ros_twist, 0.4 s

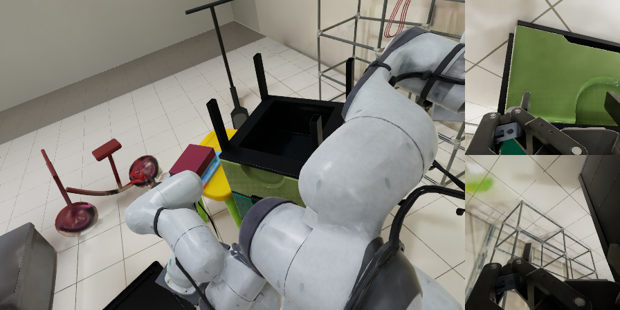R 417 -368 959, 47 4 -88, -9 100 0, 88. L 261 21 219, 59 15 -79, -22 97 2, 88. Camera -301 -276 1455, 57 50 -65, 47 -85 -23

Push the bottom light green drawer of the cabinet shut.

right_twist: {linear: {x: 0.000, y: 0.000, z: 0.000}, angular: {x: 0.00, y: 0.00, z: 0.00}}
right_gripper: {position: 0.088}
left_twist: {linear: {x: 0.000, y: 0.000, z: 0.001}, angular: {x: -0.01, y: 0.00, z: 0.00}}
left_gripper: {position: 0.088}
